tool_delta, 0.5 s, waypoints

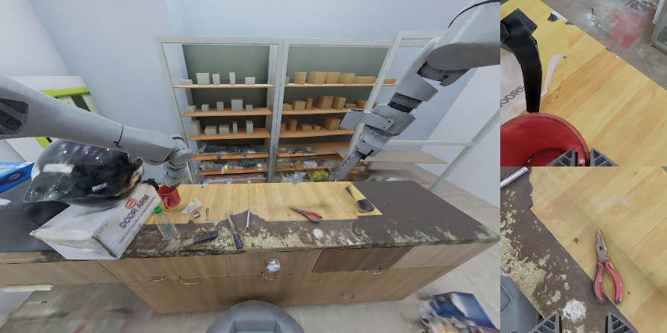R 325 302 425, -20 97 17, 64 0 77, 32. L -383 477 560, -43 81 40, 69 1 72, 7. Base. Camera 636, 0 54 84, 100 0 0

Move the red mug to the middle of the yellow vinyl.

R500500500500500500502 L451661464468504539493 B500500501
